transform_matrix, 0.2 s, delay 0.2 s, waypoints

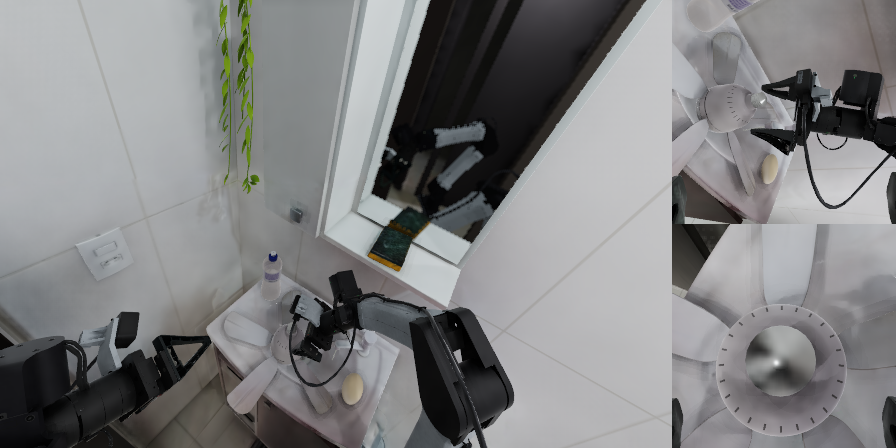R 365 -153 98, 33 52 -79, 83 -55 -2, 98. L 297 90 282, 47 -78 -41, -16 -53 84, 98. Camera 48 23 763, 67 -42 -61, -39 -90 19
right matrix: 0.447 0.832 0.328 0.365 0.652 -0.554 0.518 -0.153 0.613 -0.018 -0.790 0.098; gripper: 0.098
left matrix: 0.870 -0.156 0.468 0.297 0.328 -0.526 -0.785 0.090 0.369 0.836 -0.406 0.282; gripper: 0.098

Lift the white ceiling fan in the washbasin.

right matrix: 0.457 0.828 0.327 0.382 0.652 -0.561 0.510 -0.142 0.606 -0.020 -0.795 0.075
left matrix: 0.867 -0.163 0.471 0.297 0.322 -0.537 -0.780 0.091 0.380 0.827 -0.413 0.282
